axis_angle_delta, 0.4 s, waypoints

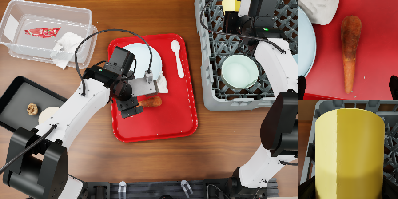R 543 -276 175, 74 -1 -68, -1 -100 0, 64. L 294 62 105, 8 -35 -93, -98 -22 0, 92. Camera 43 32 891, 30 -2 -95, -3 -100 1

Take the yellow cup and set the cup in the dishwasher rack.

right position: 0.1 0.0 0.2; rotation: -0.37 -0.88 0.28 0.3; gripper: 5.3
left position: 0.0 -0.1 -0.1; rotation: 0.89 -0.24 -0.40 0.6; gripper: 8.9
